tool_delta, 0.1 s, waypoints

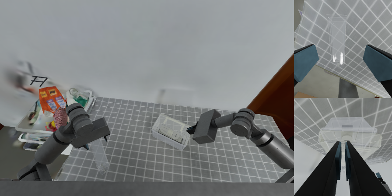R 227 654 354, -44 86 25, -49 1 -87, 6. L -244 650 291, -4 100 6, 88 0 47, 82. Base. Camera 782, 0 75 66, 100 0 0

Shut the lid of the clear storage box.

R500506498500500500501 L501500500500500500501 B500500501
